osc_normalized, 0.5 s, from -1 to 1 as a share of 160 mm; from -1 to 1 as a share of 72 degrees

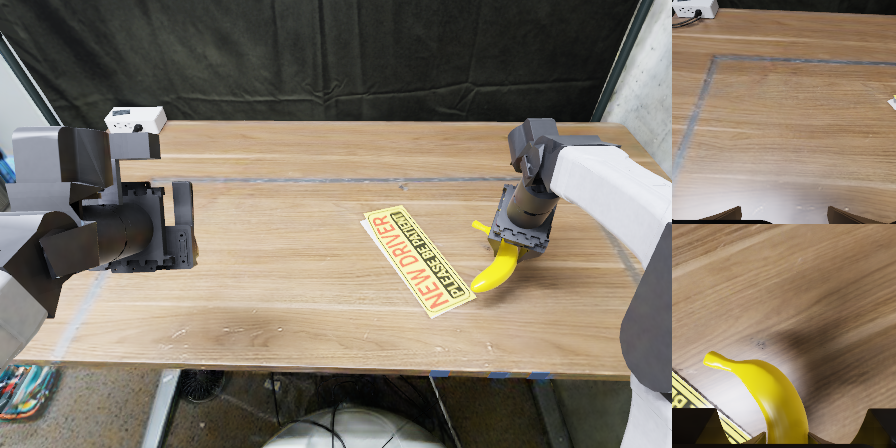R 438 -273 82, 34 -18 -92, -45 -89 1, 32. L 341 251 220, 76 1 -65, 1 -100 1, 74. Camera 10 23 621, 69 0 -73, -1 -100 -1

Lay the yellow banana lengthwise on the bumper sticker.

[0.307, 0.534, -0.134, -0.001, 0.002, 0.363, 0.44, 0.000, 0.000, 0.000, 0.000, 0.000, 0.000, -1.00]
